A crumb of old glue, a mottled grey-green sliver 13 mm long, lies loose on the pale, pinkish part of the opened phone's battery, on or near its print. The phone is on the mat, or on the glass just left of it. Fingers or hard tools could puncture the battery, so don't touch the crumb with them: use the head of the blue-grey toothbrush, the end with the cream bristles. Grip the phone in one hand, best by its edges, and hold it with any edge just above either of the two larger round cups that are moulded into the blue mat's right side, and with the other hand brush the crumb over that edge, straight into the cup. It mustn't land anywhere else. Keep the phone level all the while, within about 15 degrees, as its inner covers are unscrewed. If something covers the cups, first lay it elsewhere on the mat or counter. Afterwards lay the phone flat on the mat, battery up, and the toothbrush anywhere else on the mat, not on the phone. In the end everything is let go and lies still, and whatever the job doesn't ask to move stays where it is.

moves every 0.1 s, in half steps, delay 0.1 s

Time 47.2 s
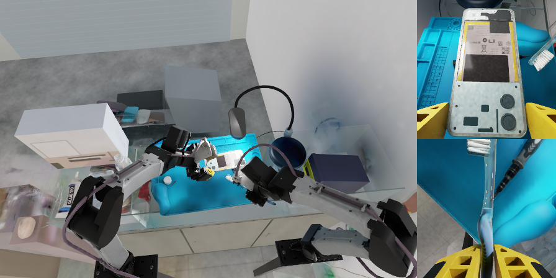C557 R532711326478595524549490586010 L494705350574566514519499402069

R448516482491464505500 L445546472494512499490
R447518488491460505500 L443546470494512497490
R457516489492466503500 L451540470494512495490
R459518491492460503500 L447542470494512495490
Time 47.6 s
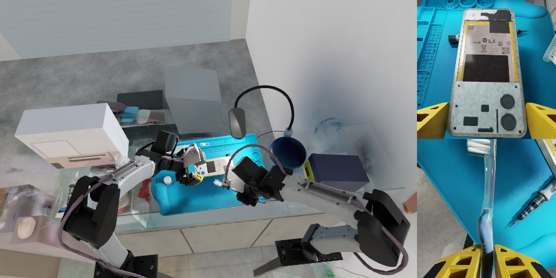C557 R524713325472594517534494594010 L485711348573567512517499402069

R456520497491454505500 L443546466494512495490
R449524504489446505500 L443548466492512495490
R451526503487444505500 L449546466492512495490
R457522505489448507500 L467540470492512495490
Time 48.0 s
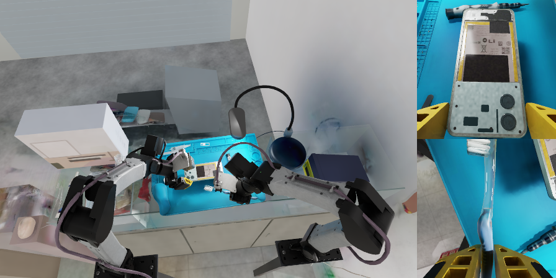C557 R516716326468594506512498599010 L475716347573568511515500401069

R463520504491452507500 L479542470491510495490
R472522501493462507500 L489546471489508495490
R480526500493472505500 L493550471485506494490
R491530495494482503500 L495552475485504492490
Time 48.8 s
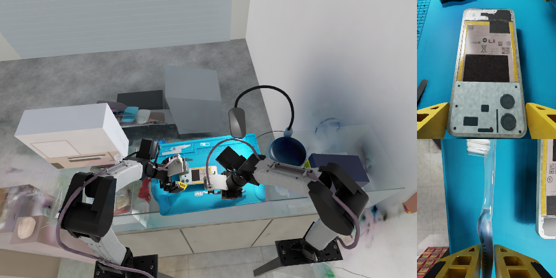C557 R508721329462592496488500599010 L472722346573568511511504401069

R516532486492500495500 L499536474483502494490
R520526482491500495500 L501528476483502494490
R522524482491500493500 L501526476483502494490
R520522482491500493521 L501524476483502494524
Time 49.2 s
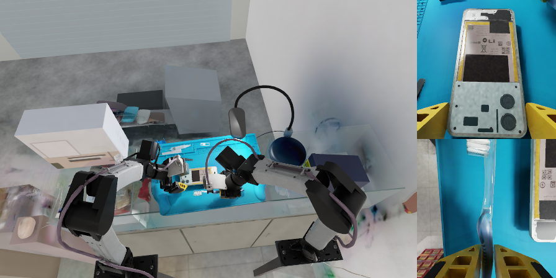C557 R508721330461592496488499599010 L472722346573568511511504401069

R520520482491500495521 L501522476483502494524
R520516482491500495512 L499520476485502494516
R520514482491500493500 L496518477484500496500
R522502482491500495500 L490508479484500498500
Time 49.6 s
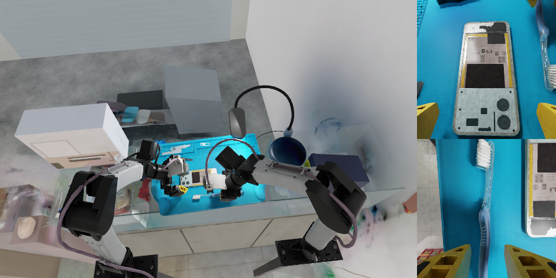C557 R508721330462592496488499599030 L473722345575566509510503401092

R522488484491500495500 L486498480486500498500
R523462491494500497500 L479474488490500497500
R518434498 L474452495
R512418503501500506500 L474442497
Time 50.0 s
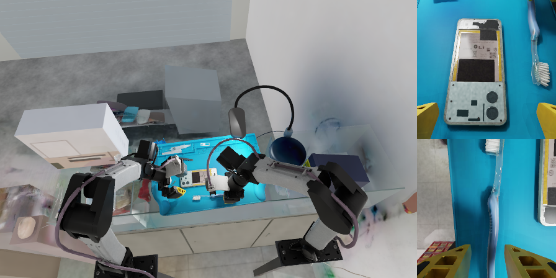C557 R512718327466594492488504599030 L470718342574567506511496401092

R510420503501500506500 L474444497
R508450501 L484468496
R506476499 L492490499
R509494495 L496504496494502497500
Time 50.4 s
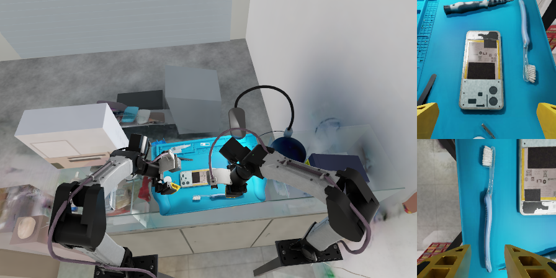C557 R512708329464593494488501599030 L467710343574566508511500401092

R509498493 L497508494492500497500
R509498493 L497508494492500497500
R509498493 L496508496492500497500
R509496493 L496508496492500497500
R509498493 L496508496492500497500
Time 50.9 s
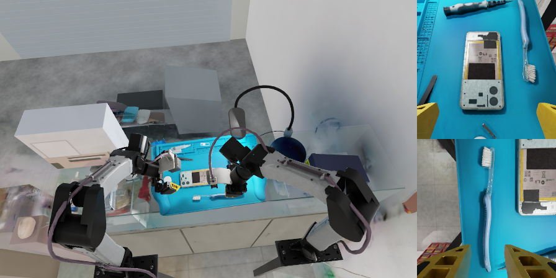C557 R512708329464593494488502599030 L467710343574566507510500401092

R507496495 L496508496492500497500
R505496494 L496508496490500497500
R505496494 L498508496490500497500
R505496494 L498510496492498497500
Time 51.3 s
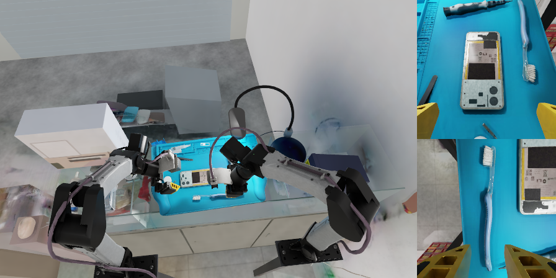C557 R512708328464593493488502599030 L467710343574566507510500400092

R504496496 L499512494490498497500
R505498494 L497512494490498497500
R504498496 L497512492490500497500
R504498496 L497512494490500497500
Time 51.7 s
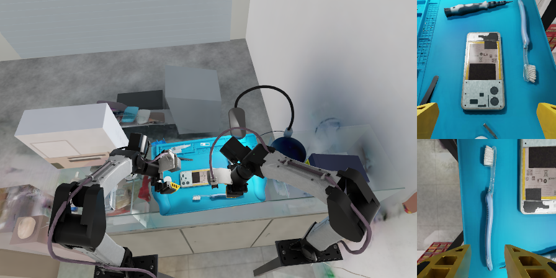C557 R512708328464593493488503599030 L467710343574566507510500400092

R504498496 L497512494490500497500
R504500498 L497512494490498497500
R504500496 L497512494490498497500
R504500496 L497512494490498497500
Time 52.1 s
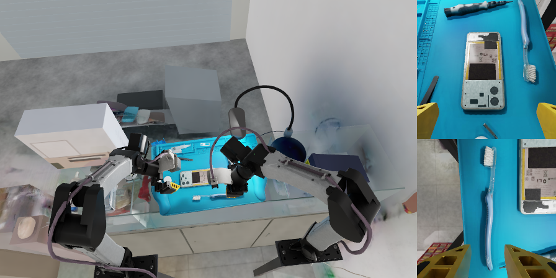C557 R512708328464593493488503599030 L467710343574566507510500400092

R504500496 L497512492490500497500
R504502496 L497512494490500497500
R504502496 L497512494490498497500
R504502496 L497512494490498497500
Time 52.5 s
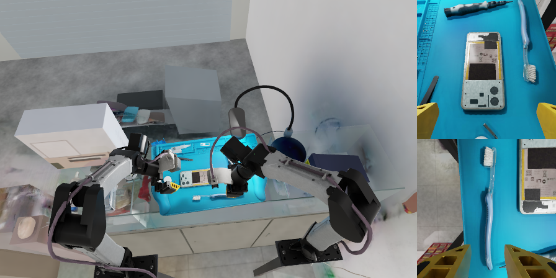C557 R512708328463593493488503599030 L467710343574566507510500400092

R504502496 L497512494490498497500
R504502496 L499512492490500497500
R502502496 L497512492490500497500
R502502498 L497512494490498497500
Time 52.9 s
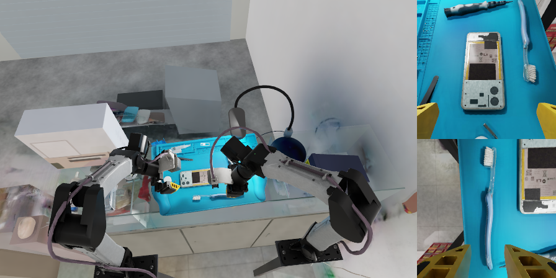C557 R513708328463593493488503599030 L467710343574566507510500400092

R502504498 L499512494490498497500
R502504498 L497512492490498497500
R502504498 L497512492490500497500
R502504498 L499512494490500497500
R502504498 L497512494490498497500
R502504498 L497512494490498497500
R502504498 L497512494490498497500
done
